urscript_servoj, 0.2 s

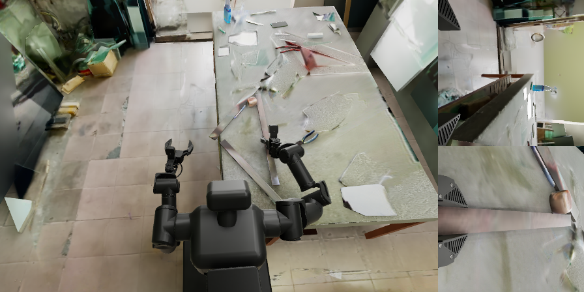R joints -24 -43 20 -98 -71 50 -32, 612 -311 23, 71 1 -70, 1 -100 -1, 40. L joints 1 9 4 -117 6 34 -10, 591 234 103, 96 -14 -24, -15 -99 -2, 108. Camera -192 28 1316, 51 -2 -86, -5 -100 -1
servoj([-0.4274, -0.7546, 0.3449, -1.7030, -1.2310, 0.8680, -0.5650]) # right
rq_move(161) # right
servoj([0.0092, 0.1638, 0.0781, -2.0361, 0.1105, 0.5984, -0.1743]) # left
rq_move(0) # left

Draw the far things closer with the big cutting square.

servoj([-0.2460, -0.9053, 0.2588, -1.8436, -1.2810, 0.8283, -0.4907]) # right
rq_move(255) # right
